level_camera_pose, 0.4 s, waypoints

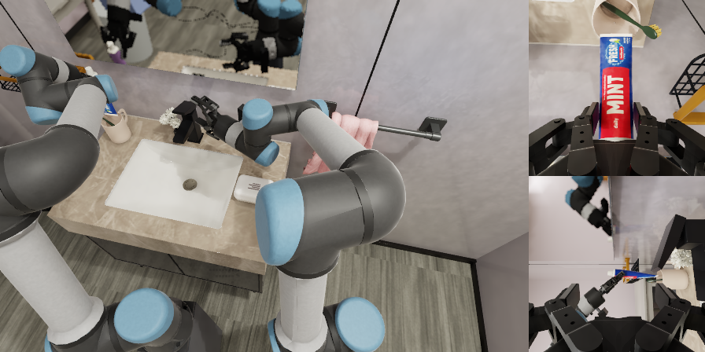R -208 667 690, -79 0 61, 0 100 0, 85. L -582 682 832, 11 76 64, -99 0 17, 39. Camera 945, 1 83 55, 100 -1 0
R448667423421500561500600500085 L355671458511576564401500517039

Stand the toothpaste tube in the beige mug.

L355683459510576564401499516000
